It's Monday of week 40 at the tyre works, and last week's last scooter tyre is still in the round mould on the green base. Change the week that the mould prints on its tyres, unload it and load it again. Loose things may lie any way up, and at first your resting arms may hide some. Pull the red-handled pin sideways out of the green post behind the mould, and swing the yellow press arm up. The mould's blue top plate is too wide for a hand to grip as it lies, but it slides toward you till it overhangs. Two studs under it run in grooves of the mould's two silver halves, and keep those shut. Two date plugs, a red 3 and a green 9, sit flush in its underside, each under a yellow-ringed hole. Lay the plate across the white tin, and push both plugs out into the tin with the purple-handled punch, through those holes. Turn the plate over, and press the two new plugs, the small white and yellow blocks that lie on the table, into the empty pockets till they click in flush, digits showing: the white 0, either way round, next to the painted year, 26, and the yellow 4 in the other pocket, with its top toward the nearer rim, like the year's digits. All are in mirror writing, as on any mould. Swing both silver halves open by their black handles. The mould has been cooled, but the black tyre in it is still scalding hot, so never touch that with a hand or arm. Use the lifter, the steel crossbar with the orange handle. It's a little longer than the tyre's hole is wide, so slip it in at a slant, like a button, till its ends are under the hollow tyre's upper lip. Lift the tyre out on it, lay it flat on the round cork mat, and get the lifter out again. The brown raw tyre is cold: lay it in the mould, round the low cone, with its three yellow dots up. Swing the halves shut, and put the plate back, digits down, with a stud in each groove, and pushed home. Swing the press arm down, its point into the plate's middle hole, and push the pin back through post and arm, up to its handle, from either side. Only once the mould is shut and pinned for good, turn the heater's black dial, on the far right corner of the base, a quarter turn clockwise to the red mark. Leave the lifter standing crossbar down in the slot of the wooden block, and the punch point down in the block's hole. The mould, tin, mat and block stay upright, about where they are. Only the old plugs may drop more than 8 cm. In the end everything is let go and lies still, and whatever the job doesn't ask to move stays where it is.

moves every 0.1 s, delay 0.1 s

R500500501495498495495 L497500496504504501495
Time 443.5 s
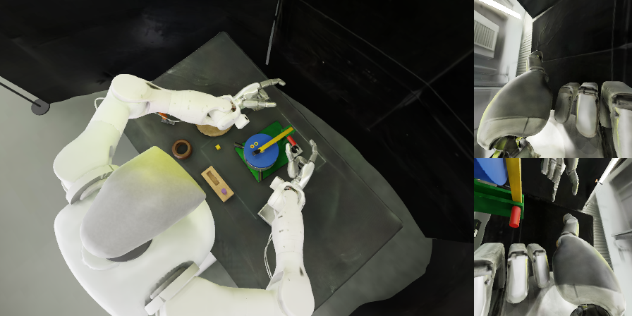C576 R544733327472494596417451473095e525697204 L526714364592481465539533586097e401690354

R500501502490496491495 L493500491507508502495
R501500503488495488493 L489501486511513504492
R501500503487494487495 L486501483515517505495e484492505
R501500503484493485490 L484502481519519506491e484491505
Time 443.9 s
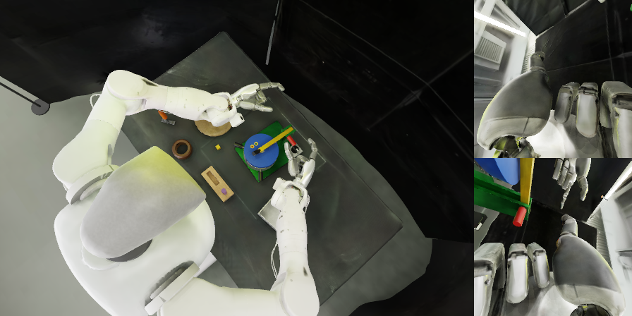C576 R544734328465516592412460474086e527690205 L522714358584493446554522581087e398686355

R501500504482492482493 L483505479520520507494
R501500504481491481489 L483504479521520507491
R500500505480491481492 L484505480522520507494
R500500505480491480489 L485507480523519506490
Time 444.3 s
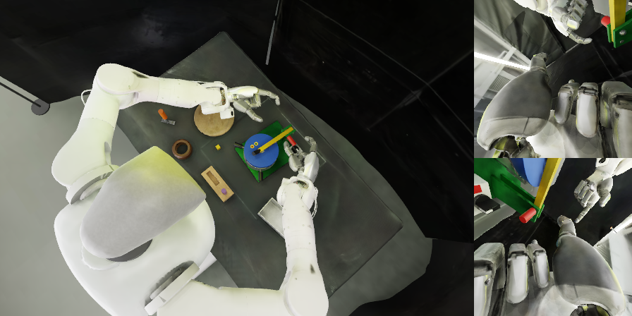C576 R543736330463552577407477471069e530679209 L514717348563522426575505565073e394680357

R500499505480491480493 L486507481524518505493e496489502
R500500505480491481489 L486508480525517505491e495491502
R499500505480491481492 L486510481525515505494
R500500505481491480489 L486511482526515504490
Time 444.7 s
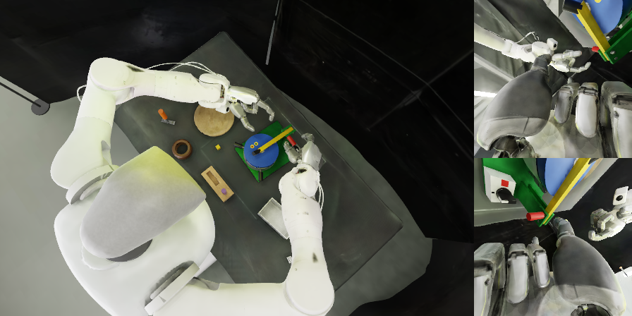C576 R543737332474581552407494463052e530667217 L508721339541554427590491543059e393674358

R500500506481491480493 L487511483526515503493
R499500505482492483491 L488511483526514502491
R499500505484493485494 L489512483527514501494
R500500504488495488494 L490512484527514499490
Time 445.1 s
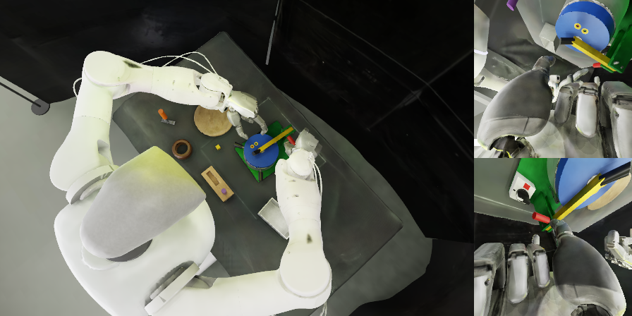C576 R542738333492596526413506452038e528658228 L503727331524581447597482517044e394667359

R500500503491496490500e489482521 L490512484527513498493
R500500502491496491495e488481521 L491513485527513497491
R499499503491495491500 L493513486527513496494
R500500502495498495500 L494513485527513495490
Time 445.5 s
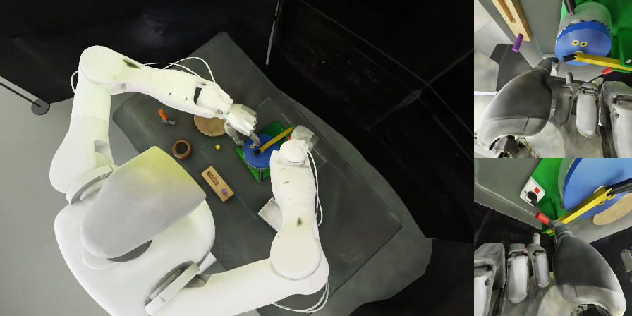C576 R542739334505599512417511445031e524653235 L498733325521596480597477488029e396662358

L495513485527513494493
Re495492505 L496514486526513492490
Re494490506 L497515487526514491493
L499515487524514491492
